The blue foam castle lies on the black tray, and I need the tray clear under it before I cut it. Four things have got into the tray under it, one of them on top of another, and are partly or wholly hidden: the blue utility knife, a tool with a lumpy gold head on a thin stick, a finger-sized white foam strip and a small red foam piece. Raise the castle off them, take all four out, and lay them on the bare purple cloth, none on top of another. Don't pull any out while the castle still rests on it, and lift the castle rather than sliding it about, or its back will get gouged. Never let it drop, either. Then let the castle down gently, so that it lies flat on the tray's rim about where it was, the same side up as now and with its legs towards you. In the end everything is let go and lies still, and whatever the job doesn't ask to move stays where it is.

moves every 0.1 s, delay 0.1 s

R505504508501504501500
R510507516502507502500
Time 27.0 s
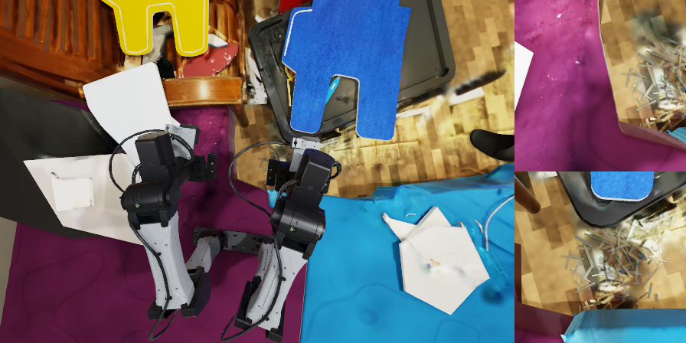C585 R517662264506588547599500489098 L450665269507590542599497489098

R518513527504512503500
R525517535506516504500
R526516534507517503500
R527514536509518503500
R529513537510519503500
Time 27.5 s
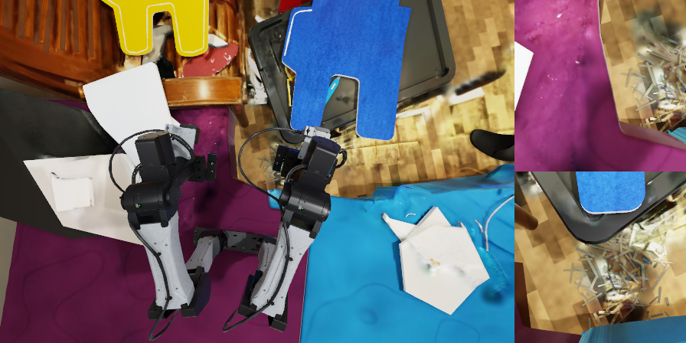C585 R523669273508587548596505474098 L450665269507590542599497489098

R528513534509519503500
R530515534510520504500
R531517534511520504500
R529514530510518503500
R531516531511519503500
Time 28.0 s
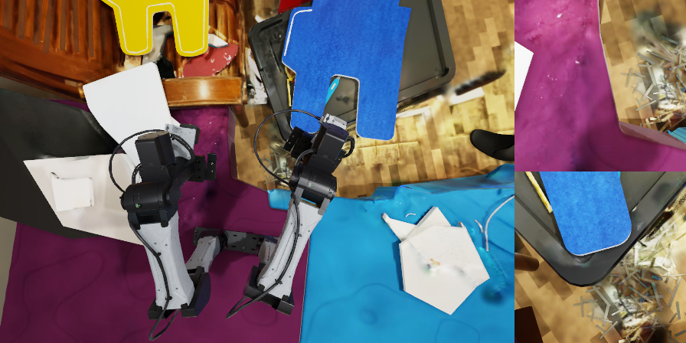C585 R532677284514584552588513454098 L450665269507590542599497489098

R532517532512520503500
R529515527511518503500
R531516527511519504500
R533517527513520504500
R529514522511518503500
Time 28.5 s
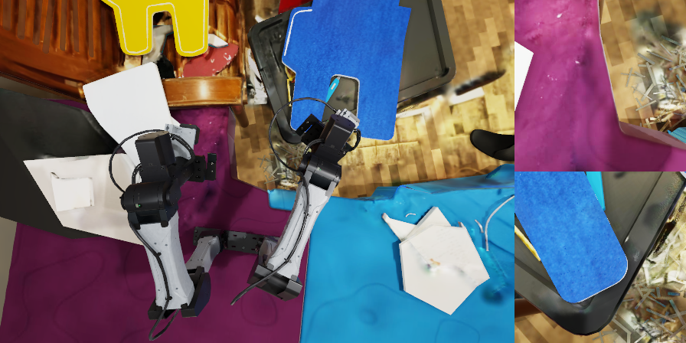C585 R541685293521580556575523439098 L450665269507590542599497489098

R531518521512519503500
R533519522513520504500
R529514519512517503500
R531518518512519504500
R532519518514520504500
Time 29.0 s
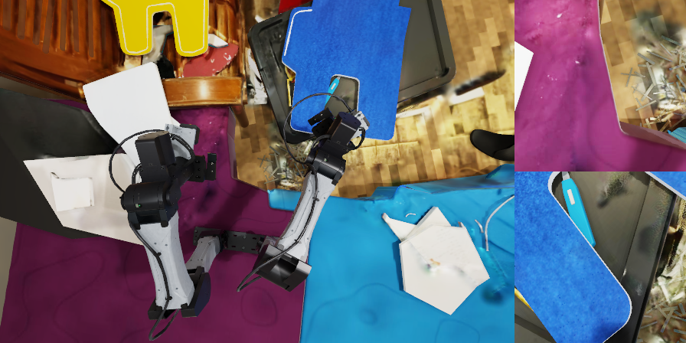C585 R549694298527577558561533428098 L450665269507590542599497489098

R527514514512517502500
R529518512513518503500
R531518513515520504500
R536523512517522505500
R538527510518524506500
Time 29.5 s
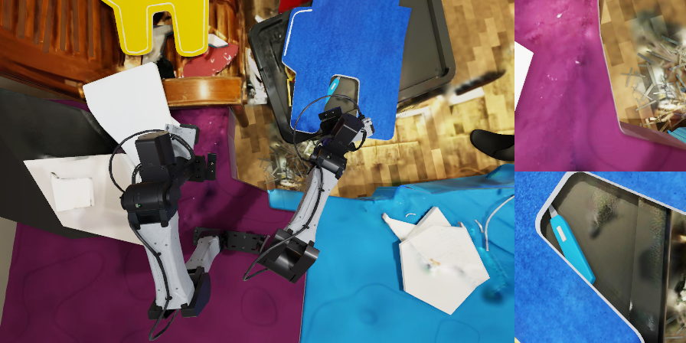C585 R558704302535572560540547421098 L450665269507590542599497489098

R536526507519524506500
R535522506520524505500
R534519504522524505500
R534518501522524505500
R532518498522523505500
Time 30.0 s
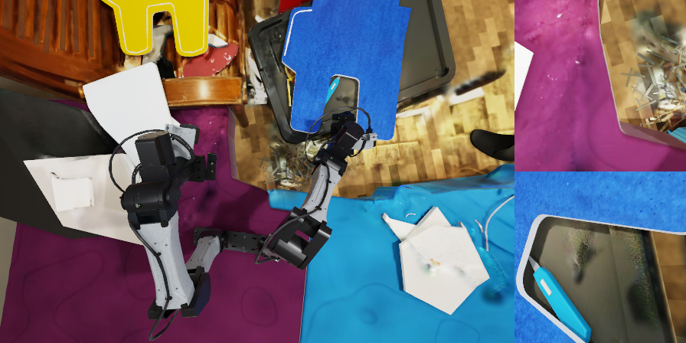C585 R568718301544566561512563424098 L450665269507590542599497489098

R531517496523523504500
R529516493523523504500
R528515492524522504500
R528513491525522503500
R529512491526521503500
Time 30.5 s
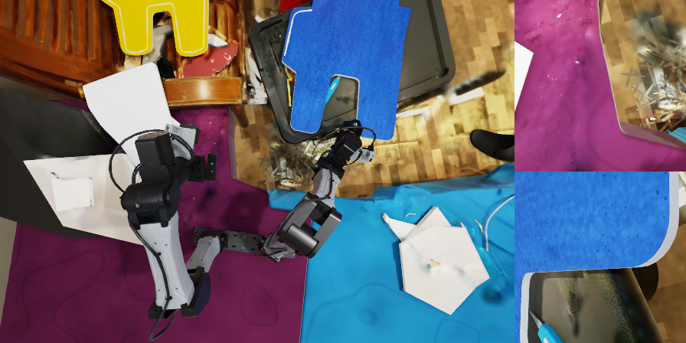C585 R576729298553558561489577437098 L450665269507590542599497489098

R528512494526519501500
R527510496527517499500
R521502499521512497500
R518499502519509495500
R518495505517507493500
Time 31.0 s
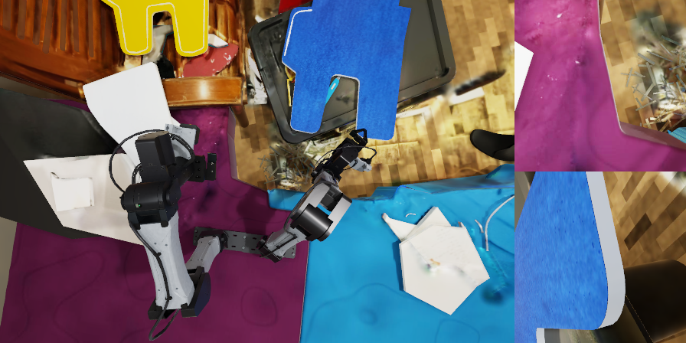C585 R583738296563546563474588461098 L450665269507590542599497489098

R516496504514506493500
R515499504512505493500
R515494505512504492500
R515493506512504492500
R513494504511504493500
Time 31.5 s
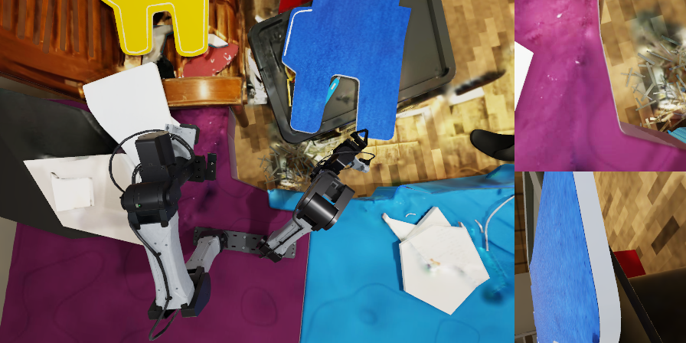C585 R586742297566536566477593472098 L450665269507590542599497489098

R512495503510504493500
R512496502510503493500
R511497501509503493500
R509496500507503494500
R508493500506503495500
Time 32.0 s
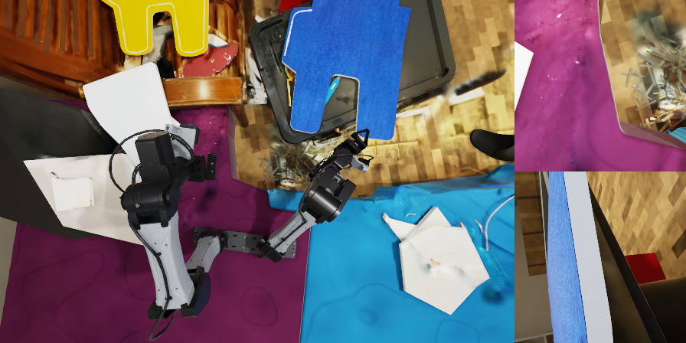C585 R587744298568529567480596479098 L450665269507590542599497489098

R507491500505502496500
R507492500504502496500
R506495499503502497500
R505496499503502497500
R505496498503502498500
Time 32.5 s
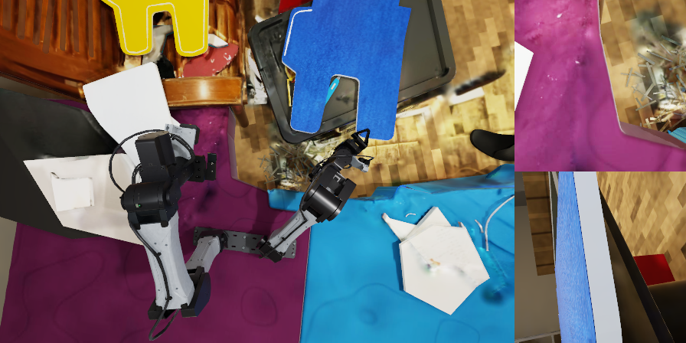C585 R588743299569526567482597481098 L450665269507590542599497489098

R505497498502502498500
R505497498502502498500
R505497498502502498500
R505498498502502498500
R505498498502502498500
R505497498502502498500
R505497498502502498500
R505497498502502498500
R505497498502502498500
R505497498502502498500
R505498498502502498500
R504499499
hold
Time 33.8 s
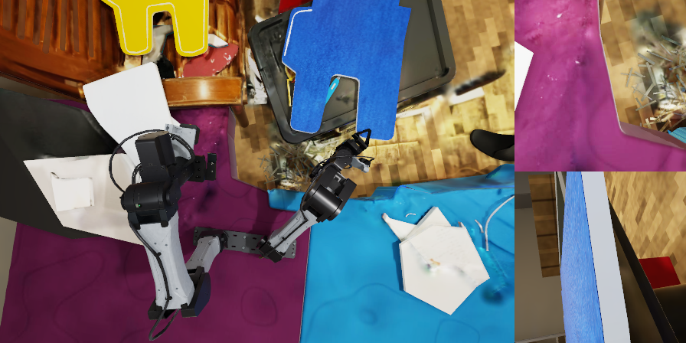C585 R589742299570524567483597483098 L450665269507590542599497489098

hold
hold
hold
hold
hold
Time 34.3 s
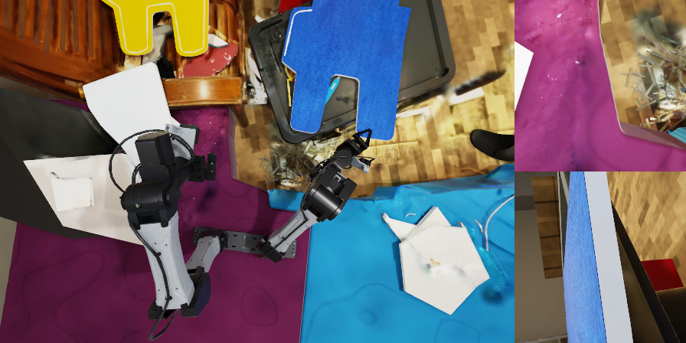C585 R589742299571523567484597484098 L450665269507590542599497489098

R507502505504500496460 L500500500500500500460
R515502511508500492460 L500500500500500500460
R521503516511500488460 L500500500500500500462
R523501517512500486460 L500500500500500500481
R515495513509499488460 L500500500500500500490
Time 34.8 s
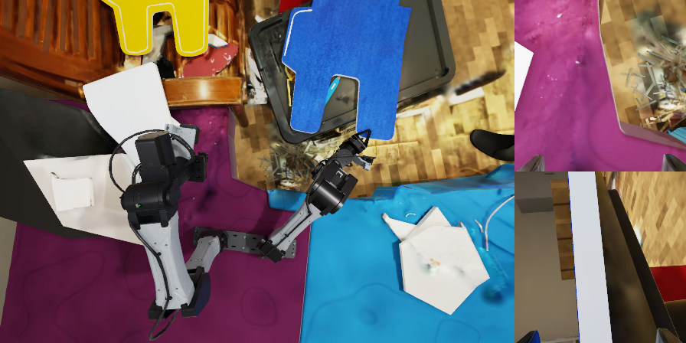C585 R596746303573511567491599493031 L450665269507590542599497489042

R506490507505499491469
R499490503501498495484
R498496502499498498490
R498497502499498498491
R498497502499498498491
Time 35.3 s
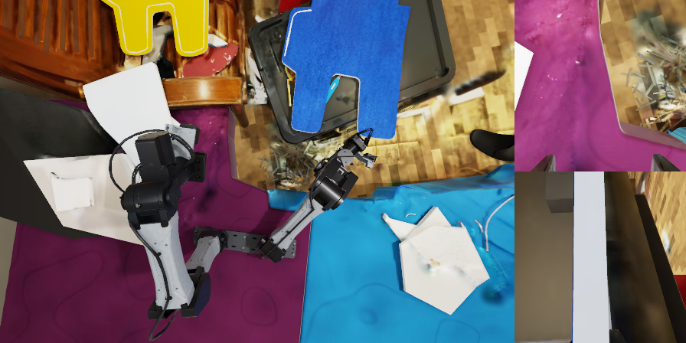C585 R598744304574503567498600499010 L450665269507590542599497489041

R498497502
R498498502
R498498502
R498498501
R499490501
R500483502501499499491
R500469502502499498491
R500454502504499498491
R501454504504499498491
R504445503506499498491 L504504507501501500500
R506442500507500498491 L507508514502502500500
R505447497506500499491 L508509516502502501500
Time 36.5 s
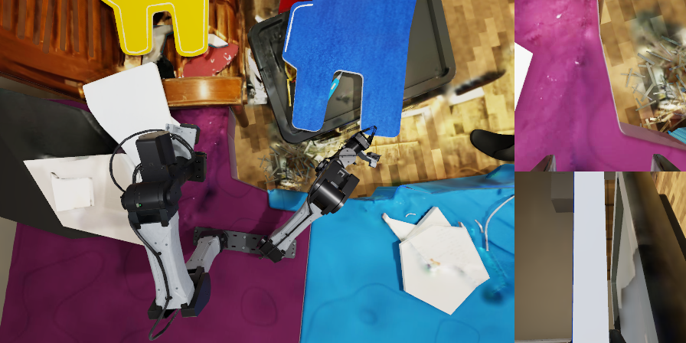C585 R598735304574501567499600499010 L451665270508590542599497488041

R510447492506501499491 L512512524504503501500
R513448488506502499491 L516516530506503501500
R515451485506503500490 L519519533507504501500
R518453481505504500491 L522519535508504500500
R520455479505505500491 L523517537509503500500
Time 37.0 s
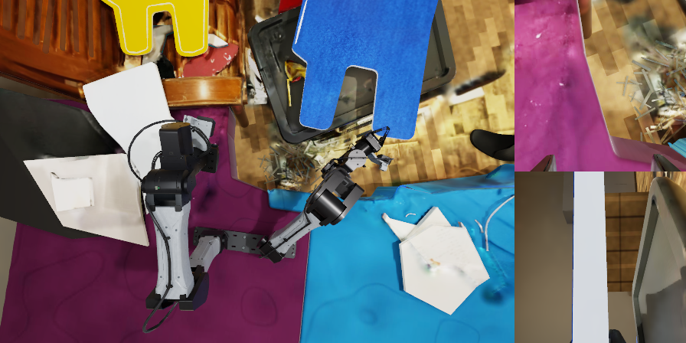C585 R605720299578498563501600502010 L458674278511589544598498480041

R521458476504505500491 L525517536510503500500
R522463472504506500491 L527518534510503499500
R522467469504506501491 L529518532511503499500
R521470469504506501491 L529517531511503499500
R521473468504506500491 L531517528511503498500
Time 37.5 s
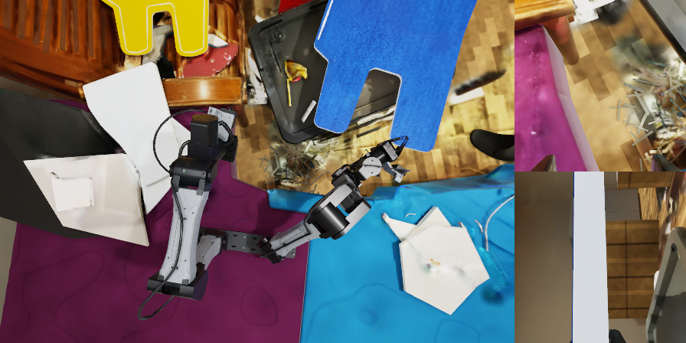C585 R614712288583498555501600502010 L469683287514586549596499473041

R521474467504507499491 L532517526511503498500
R520475467504507499491 L532517524510503497500
R519476465504507499491 L534516521511503497500
R519475464505507499491 L534516519511503497500
R518475464505506498491 L535516516511503496500
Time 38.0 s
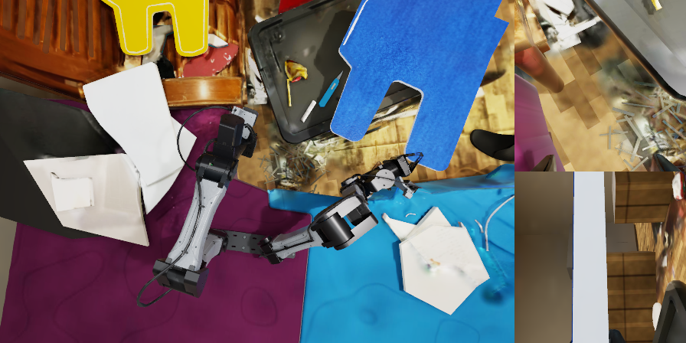C585 R626710272590499544500600501010 L484694292520581554593501464041

R517475464505506498491 L535515514510503496500
R516476464505506497491 L535515512510503495500
R515475465505506497491 L535514510510503495500
R513475465505506497491 L530511508510502495500
R511474468505506497491 L525507507509501495500
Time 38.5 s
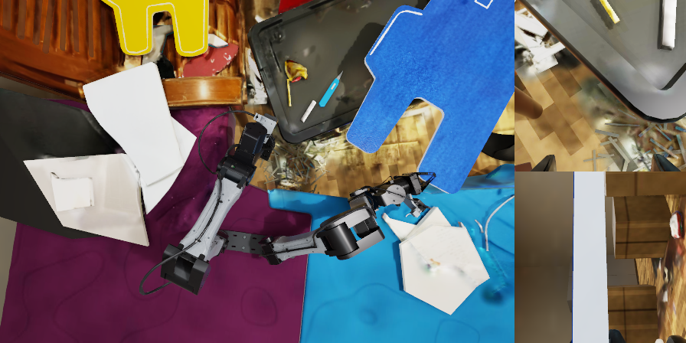C585 R634710256595500532500600501010 L497704292528577558590500457041

R508474473505505497491 L519503507508500495500
R506474478505503497491 L516501507507500496500
R503475487505501497491 L511500507505499497500
R502476489505501497491 L507499506504499498500
R501476491504501497491 L503499506503498499500
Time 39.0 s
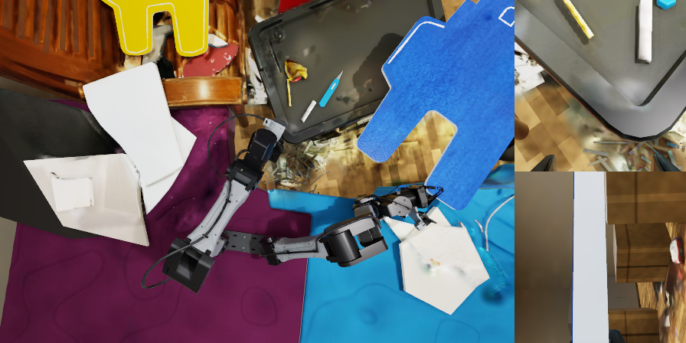C585 R638710246597500525500600502010 L503706293532572561589499455041

R501475491504501496491 L501499505502498499500
R501475491504501496491 L501500504
R500475491505501496491 L501500504
R500475492504500496491 L501500504
R500475493504500496491 L501500503
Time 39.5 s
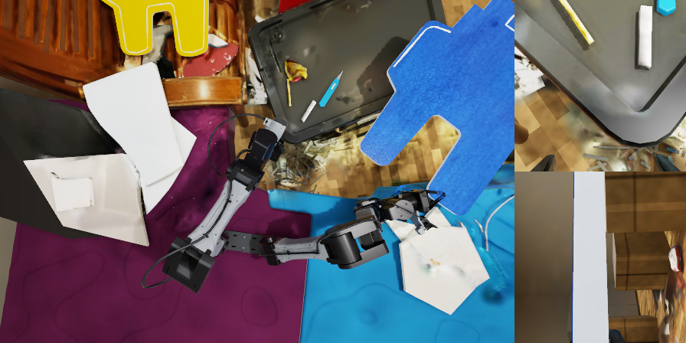C585 R640710242597500523500600501010 L503705293531572562589499455041

R499475494504500496491 L501500504
R499475497504499496491 L501500504
R498475500504499496491 L501500504
R497475501504499496491 L501500503
R497475502504499496491 L501500503
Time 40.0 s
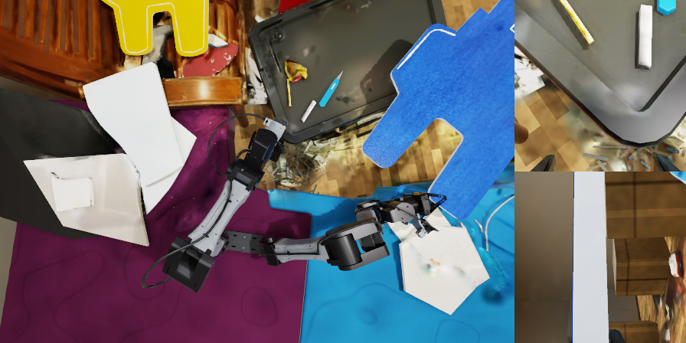C585 R640710240598500521500600501010 L503706293531572562590499456041

R497475502504499496491 L501499503
R497475502504498496491 L501500503
R497475502504498496491 L501500502
R497475502504498496491 L500500502
R497475502504499496491 L501499502
R497475502504499496491 L501500502
R498477502504499496491 L501500502
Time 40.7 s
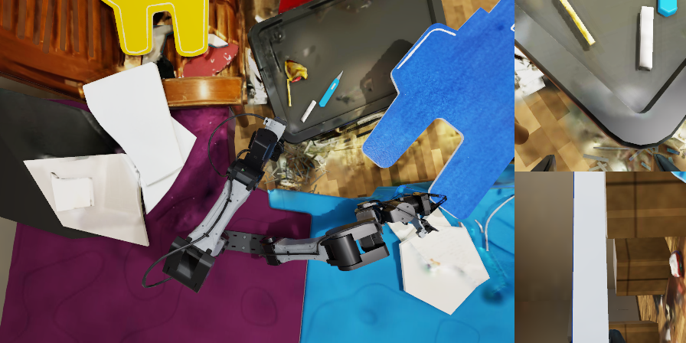C585 R640709240598499521500600502010 L503706293531572562590499456041

R498482502504499497491 L501500502
R498485502504499498491 L500500502
R498485502503499498491
R498486502503499498491
R498486502503498498491
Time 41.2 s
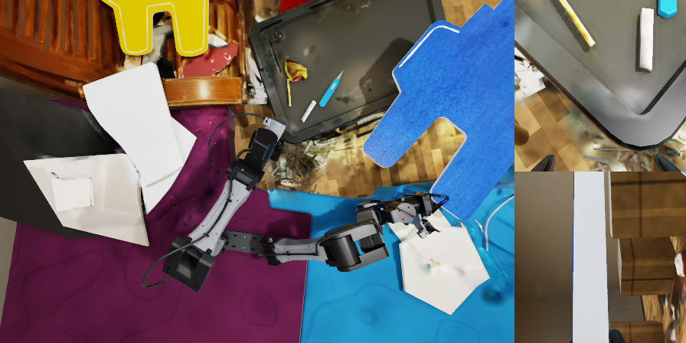C585 R640707240598498521501600503010 L503705294531571563590499456041

R498485502503498498491
R498485502503499498491
R498486502503499498491
R498485502503499498490
R498485502503499498491
R498485502503499498491
R498485502503499497491
R498485502503499497491
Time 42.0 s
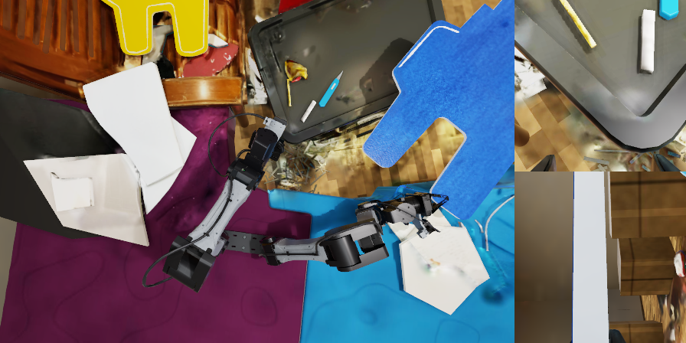C585 R640707240598499521501600503010 L503706294531571563590499456041

R498486502503499498491
R498488502503499498491
R498489502502499498491
R498490502
R498491502
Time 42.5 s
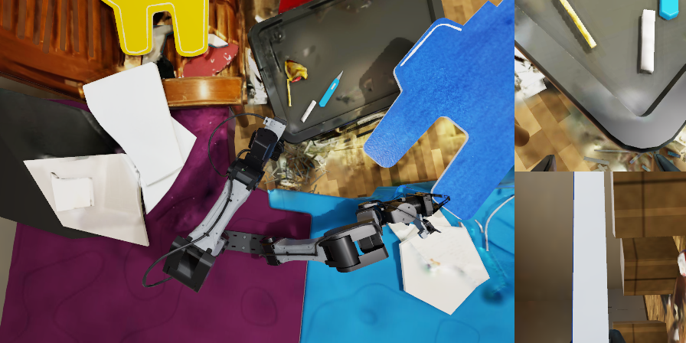C585 R640706240598498521502600504010 L503706294531571563590499456041

R498491502
R498491502 L501501505499498500493
R498491502 L502502511498495500493
R498491502 L504504521497490500500
R498491502 L507500530497487500500
R499493501 L507499534498484499500
R499496501 L505501534497482500500
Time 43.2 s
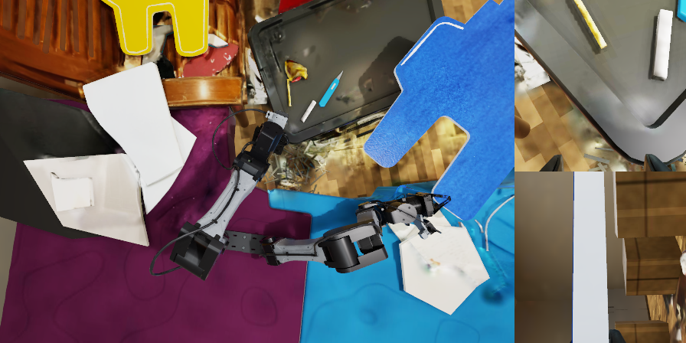C585 R640704240598497521503600504010 L505710302524574563594498466035

L503506531496481501500
R499499502 L502509530496481501500
L501511528496481501500
L499513527496481501500
L500515527497481502500
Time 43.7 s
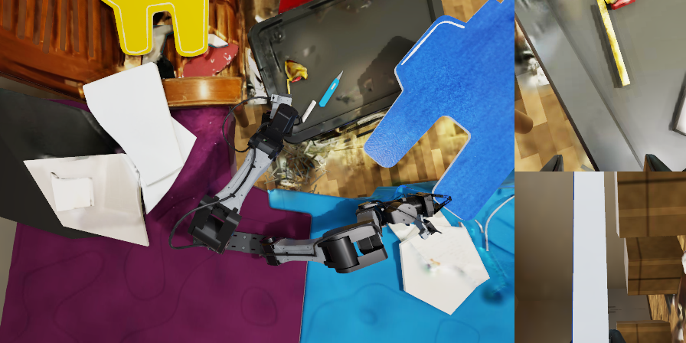C585 R640704240598497521503600505010 L508714313511576563599498485035

L500516526498481502500
L501520524499482502500
L501522523499483503500
L501522520499486503500
L501520517499489502500
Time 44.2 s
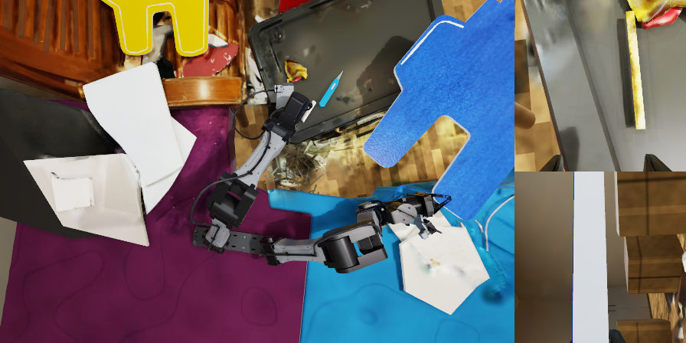C585 R640704240598497522502600505010 L511725325496578563600499507035

L500516513500492502500
L499511510500494502500
L500508508500496502500
L501505508
L501504507
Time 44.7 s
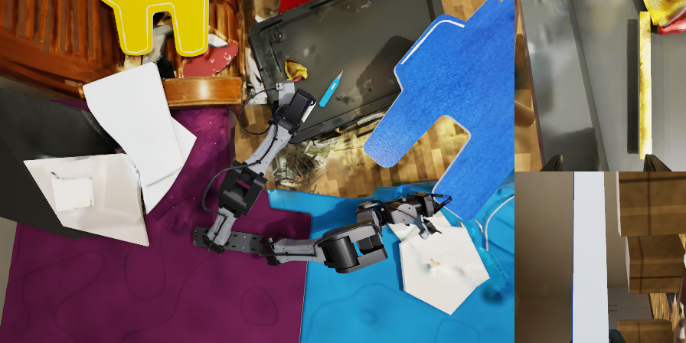C585 R640704240597496522503600505010 L511732329492578562599499513035

L501505506
L501505505
L502505506
L502504507
L502501506
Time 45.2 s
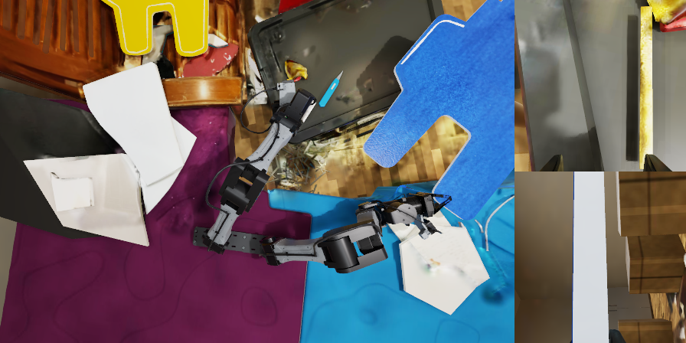C585 R640704240597496522503600505010 L512735330491579561599500514035

L501499505
L501496505
L501495505
L501496504
L500497504
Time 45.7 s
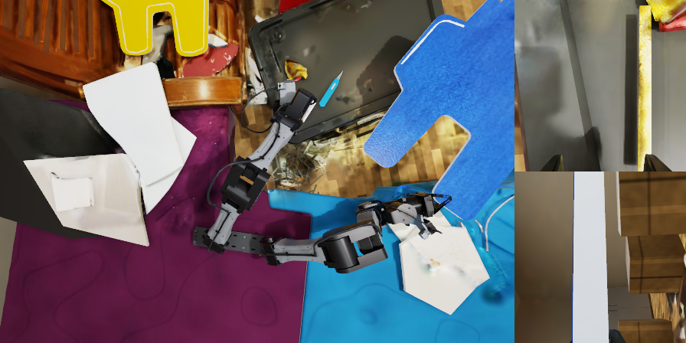C585 R640704240597496522503600505010 L512736330491579561599500514035

L500497504
L500497504
L500497504
L500497504
L500498502
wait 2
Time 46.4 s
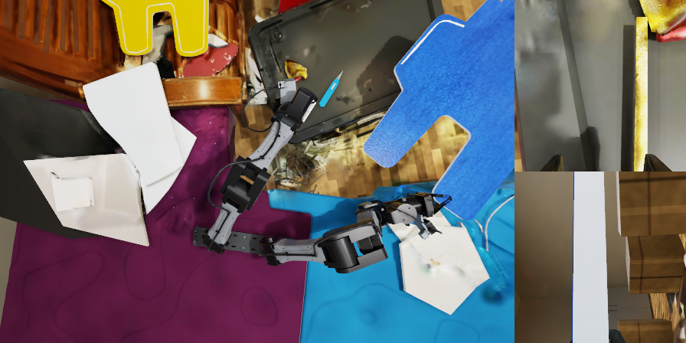C585 R640704240597496522503600505010 L513735332491577563599500514035

hold
hold
hold
hold
hold
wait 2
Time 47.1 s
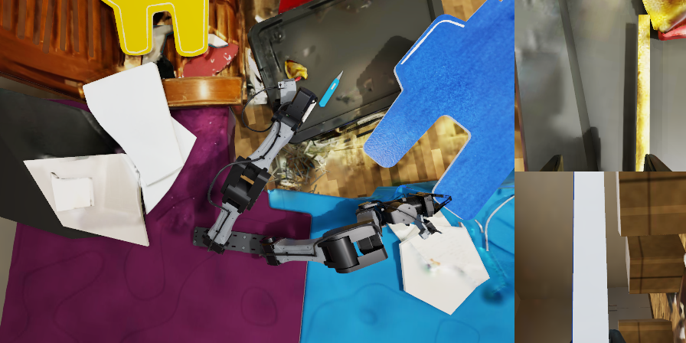C585 R640704240597496522503600505010 L512735331490578562599501515035

hold
L502504504500501500500
L505508508500502500500
L509515514500504500500
L510519517500506500500
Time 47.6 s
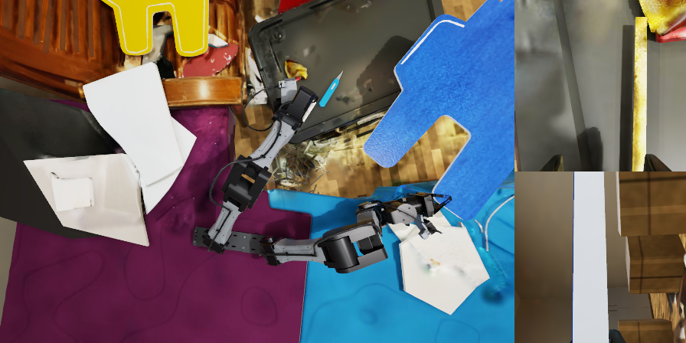C585 R640704240597496522503600505010 L513736333490578562599501515035

L509516515500506500500
L509514513500506499500
L510510512501505498500
L509508512501505498500
L507508510501504498500
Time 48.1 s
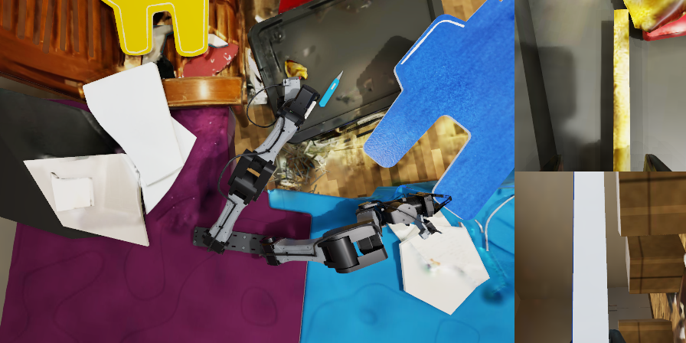C585 R640704240597496522503600505010 L517744337492578562599503510035

L505505508501504498500
L504504507501503498500
L504504507501503498500
L504505507501503497500
L504507507501503497500
